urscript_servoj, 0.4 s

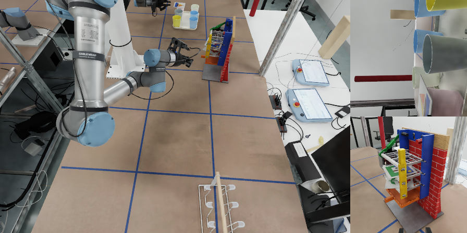R joints 32 -93 117 -19 86 27, 440 -236 276, 58 65 -50, 74 -67 0, 32. L joints 43 -54 -105 -35 -49 -126, 251 774 117, 98 19 -9, -9 -2 -100, 23. Camera 403 -1124 972, -2 58 -82, 100 6 1
servoj([0.5660, -1.6151, 2.0469, -0.3402, 1.5081, 0.4644]) # right
rq_move(163) # right
servoj([0.7583, -0.9480, -1.8369, -0.6117, -0.8627, -2.1913]) # left
rq_move(189) # left

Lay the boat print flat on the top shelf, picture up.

rq_move(162) # right
servoj([0.7004, -0.9661, -1.8039, -0.6364, -0.8089, -2.1743]) # left
rq_move(191) # left
